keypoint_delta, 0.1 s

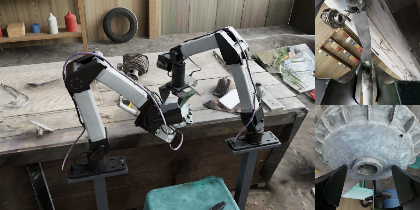R 68 748 1173, 0 100 0, 71 0 -71, 87. L -60 700 1005, -10 58 81, -49 68 -55, 19. Camera 812, 0 54 84, 100 -1 0

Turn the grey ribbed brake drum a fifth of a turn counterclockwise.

R500500500500500500500500500 L498497500510482515491507493
